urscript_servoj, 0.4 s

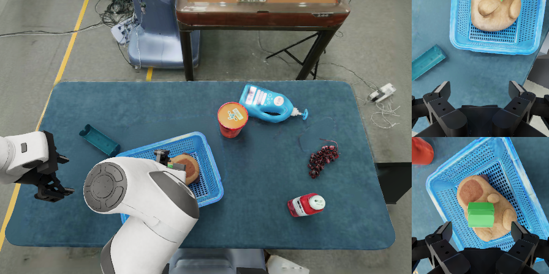R joints 3 -6 43 -136 -13 140 108, 385 105 235, 26 -4 -96, -96 12 -26, 85. L joints 10 -28 11 -151 -4 124 41, 368 365 268, 6 -13 -99, -90 -43 0, 85. Camera 253 -31 859, 38 3 -92, 5 -100 -2
servoj([0.0609, -0.1070, 0.7442, -2.3740, -0.2270, 2.4369, 1.8855]) # right
rq_move(0) # right
servoj([0.1683, -0.4926, 0.1935, -2.6297, -0.0615, 2.1577, 0.7185]) # left
rq_move(0) # left

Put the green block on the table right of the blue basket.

servoj([0.0565, -0.0126, 0.7694, -2.3092, -0.3324, 2.4222, 2.0002]) # right
servoj([0.1683, -0.4964, 0.1935, -2.6297, -0.0615, 2.1577, 0.7185]) # left
